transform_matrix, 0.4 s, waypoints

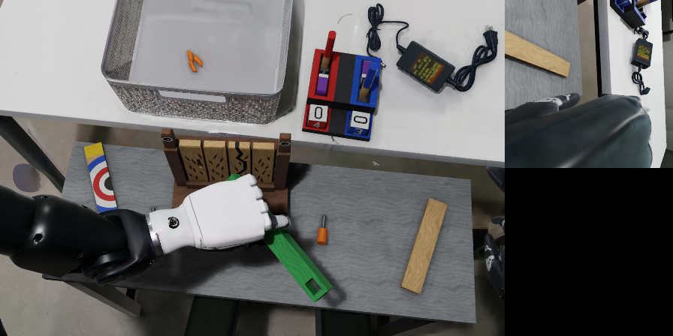R 398 -300 43, 74 38 -55, 62 -7 78, 21, tips -29 88 166, -31 134 176, -32 98 117, -51 101 113, -69 103 108. L 336 34 146, 12 -54 -83, 36 -76 55, 26, tips -12 97 168, -14 143 178, 0 104 118, 20 108 119, 38 109 119. Camera 150 50 875, 36 3 -93, 8 -100 0
right matrix: -0.258 0.617 0.744 0.398 0.923 -0.070 0.378 -0.300 0.285 0.784 -0.551 0.043; gripper: 0.021; thumb: -0.029 0.088 0.166; index: -0.031 0.134 0.176; middle: -0.032 0.098 0.117; ring: -0.051 0.101 0.113; little: -0.069 0.103 0.108
left matrix: 0.924 0.360 0.125 0.336 0.368 -0.755 -0.543 0.034 -0.101 0.547 -0.831 0.146; gripper: 0.026; thumb: -0.012 0.097 0.168; index: -0.014 0.143 0.178; middle: 0.000 0.104 0.118; ring: 0.020 0.108 0.119; little: 0.038 0.109 0.119

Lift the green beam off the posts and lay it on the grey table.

right matrix: -0.257 0.617 0.744 0.398 0.923 -0.072 0.379 -0.299 0.287 0.784 -0.550 0.042; gripper: 0.028
left matrix: 0.706 0.686 0.176 0.349 0.690 -0.612 -0.385 0.056 -0.157 0.393 -0.906 0.049; gripper: 0.000
